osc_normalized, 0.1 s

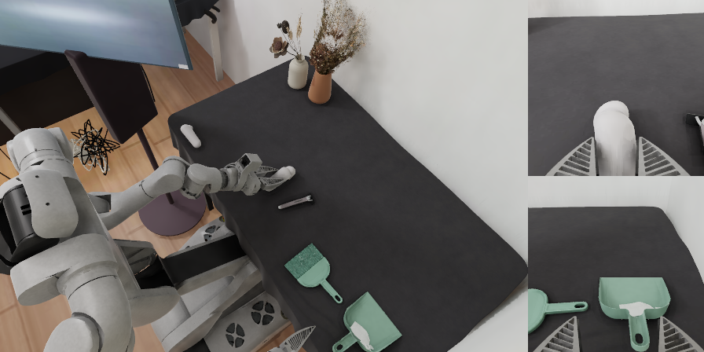R 330 -424 145, 85 0 -53, 0 -100 0, 68. L 554 78 48, 81 -6 -58, -7 -100 0, 36. Camera 150 -450 1113, 29 44 -85, 83 -55 0

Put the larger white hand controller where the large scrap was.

[0.000, 0.000, 0.000, 0.000, 0.000, 0.000, -0.17, 0.013, 0.007, 0.028, -0.005, -0.013, 0.005, 1.00]
